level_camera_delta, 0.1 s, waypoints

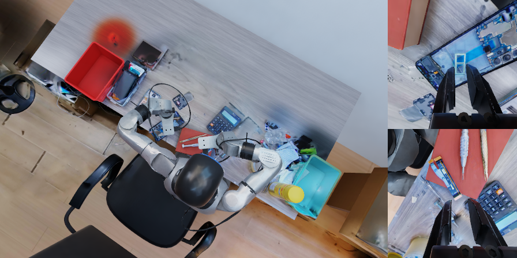R 88 1118 102, -20 98 -2, -9 0 100, 21. L -115 1195 214, 2 98 -18, -99 0 -12, 13. Camera 1218, 0 99 15, 100 0 0

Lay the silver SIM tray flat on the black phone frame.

R499501500500499500501 L499503499500501501487
